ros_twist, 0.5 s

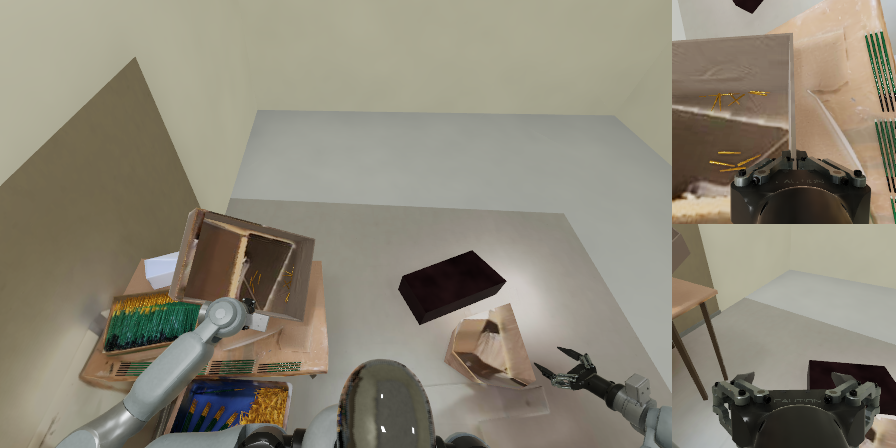R 298 -564 218, 73 39 -56, 49 -87 3, 101. L 401 352 193, 47 3 -88, -87 17 -46, 3. Camera -60 76 1180, 66 1 -75, 4 -100 2

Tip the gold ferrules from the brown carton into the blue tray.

right_twist: {linear: {x: 0.000, y: 0.000, z: 0.000}, angular: {x: 0.00, y: 0.00, z: 0.00}}
right_gripper: {position: 0.101}
left_twist: {linear: {x: 0.005, y: 0.164, z: -0.011}, angular: {x: 0.51, y: -0.46, z: -0.05}}
left_gripper: {position: 0.000}
